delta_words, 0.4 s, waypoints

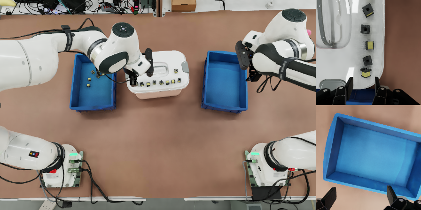R 414 800 462, 0 100 1, -12 -1 99, 90. L -121 832 438, -2 100 0, 9 1 -100, 43. Camera 1040, -1 94 35, 100 1 0

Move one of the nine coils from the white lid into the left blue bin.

R down 1 ccw 1 L right 4 down 32 near 1 tipnear 1 tipright 1 open 1
